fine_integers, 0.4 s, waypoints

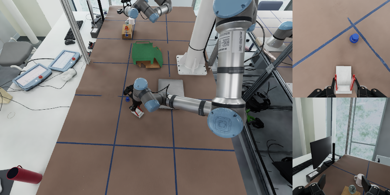R 655 -407 326, 42 -87 -26, -90 -44 4, 87. L 476 533 67, 14 -10 -99, -60 -80 -1, 48. Camera 378 1109 1013, 2 -58 -82, -100 -4 -1
65495,-40737,32614,17793,-10671,13245,8748,47584,53310,6749,29215,-9839,2516,4776

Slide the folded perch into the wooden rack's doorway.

65500,-40747,32599,17786,-10674,13245,8735,48699,52318,5742,30140,-10164,-2222,742
